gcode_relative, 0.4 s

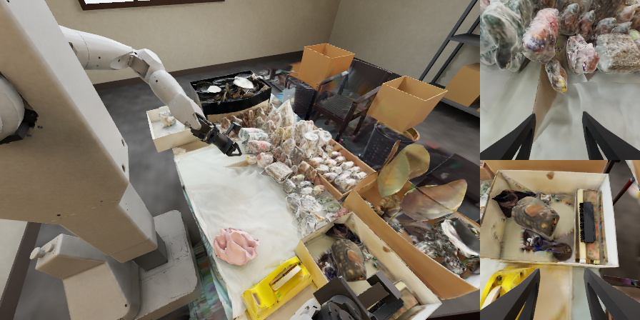R 554 -554 192, 66 4 -75, 7 -100 0, 49. L 539 78 113, 65 -10 -75, 10 -97 21, 52. Camera 298 -517 721, 28 64 -72, 92 -40 0

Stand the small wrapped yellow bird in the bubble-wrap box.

T1 G91 G1 X0.0 Y0.0 Z0.0 A0.0 B0.0 C0.0 S49.2
T2 G91 G1 X10.8 Y-1.4 Z-17.1 A1.4 B1.1 C2.0 S52.1
